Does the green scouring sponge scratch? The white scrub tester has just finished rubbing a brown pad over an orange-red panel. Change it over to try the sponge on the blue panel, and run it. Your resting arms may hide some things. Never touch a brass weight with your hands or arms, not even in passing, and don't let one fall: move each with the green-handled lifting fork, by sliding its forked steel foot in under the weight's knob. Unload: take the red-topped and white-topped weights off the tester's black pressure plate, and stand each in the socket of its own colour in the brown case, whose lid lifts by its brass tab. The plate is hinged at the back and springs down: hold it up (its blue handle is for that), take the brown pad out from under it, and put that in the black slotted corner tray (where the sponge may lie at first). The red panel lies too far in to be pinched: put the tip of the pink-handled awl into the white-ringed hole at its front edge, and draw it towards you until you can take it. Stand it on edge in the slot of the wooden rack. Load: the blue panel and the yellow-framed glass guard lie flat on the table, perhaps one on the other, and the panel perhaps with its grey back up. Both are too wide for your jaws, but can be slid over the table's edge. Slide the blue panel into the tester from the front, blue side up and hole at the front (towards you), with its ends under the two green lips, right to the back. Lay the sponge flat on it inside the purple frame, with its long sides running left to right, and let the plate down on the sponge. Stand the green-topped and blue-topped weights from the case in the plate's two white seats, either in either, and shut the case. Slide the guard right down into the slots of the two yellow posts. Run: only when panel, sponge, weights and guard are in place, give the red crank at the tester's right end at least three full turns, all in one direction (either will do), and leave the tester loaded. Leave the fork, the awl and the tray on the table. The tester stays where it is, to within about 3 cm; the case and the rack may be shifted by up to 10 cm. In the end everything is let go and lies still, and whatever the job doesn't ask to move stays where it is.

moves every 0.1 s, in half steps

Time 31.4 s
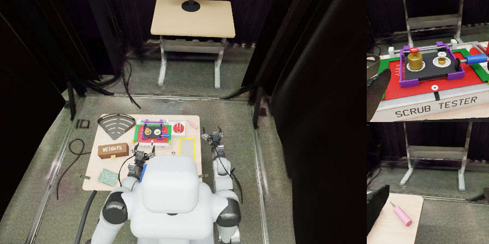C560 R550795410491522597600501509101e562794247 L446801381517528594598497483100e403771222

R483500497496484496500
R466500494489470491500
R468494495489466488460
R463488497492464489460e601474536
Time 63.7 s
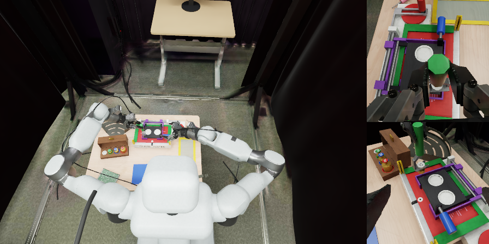C560 R473782394422551538543500590099e612737321 L439791403565575509514501401020e363730309

L451490472
L430488471500494500490e471468450
L458492482e482474467
L456494481500494500490
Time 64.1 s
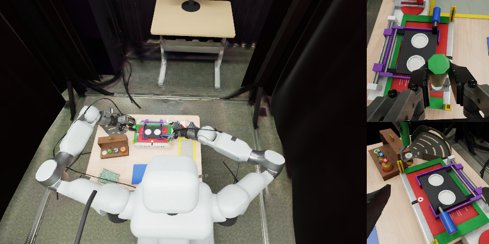C560 R473782394422551538543500590099e612736321 L428789398566575511517500401020e359725301

L450492474500494500490
Re501486504 L430492471501492501490
Re501486504 L459494481
L459492481500496500490
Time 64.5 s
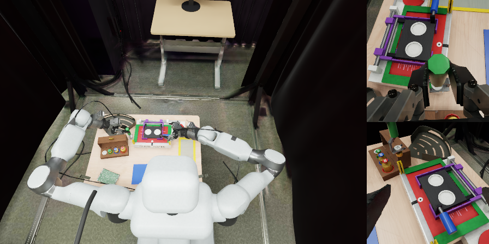C560 R473782394422551538543500590099e612735321 L418787394565575514520501402020e356722294

L450490474499496499490
L430488471499492501490
L455494482
R503514500507496493500 L456492481500496500490
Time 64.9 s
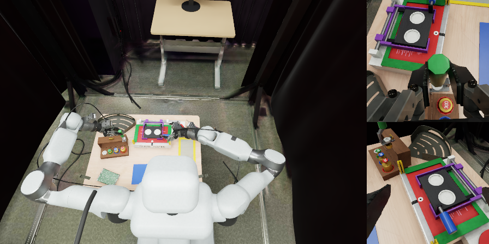C560 R474783394423551538543498590099e612735321 L408785389564575516524500403020e355718287

R506524503514492489500 L448490475501496499490
R507530502514490486500 L427490470500492500490
R501518499509492492500 L454494481499494501490
R499518499509492492460 L456496481499494501490
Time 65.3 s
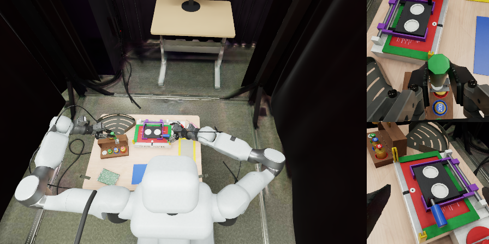C560 R476788395425554539538487592094e612734322 L398783384564575518527501404020e354715281

R503526500512492489460 L447492474500494500490
R506532500514490486460 L428490469500492500490
R501520499509492492479 L454496481
R501522499509492492491 L454502481499494501490
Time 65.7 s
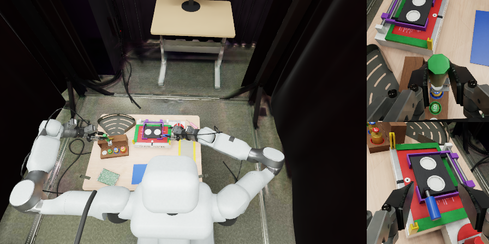C560 R477793396427556539532477592051e611733323 L387782380563575521531501405020e353712276

R504530501513492487500 L445502475500494500490
R506540500514490486500 L426502469499490501490
R501524499509494492500 L452502479499494501490
R503526500509494492500 L459522487499492499490
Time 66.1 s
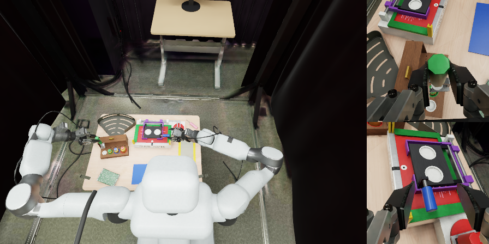C560 R479799396430558541525467591051e610733324 L377782376562574524535501406020e353710273

R504534501513490487500 L455540491499490499490
R507542502514490486500 L441554485499486501490
R507538502514490486500 L460560497499486501490
R506534500514490486500 L479572504497488500490
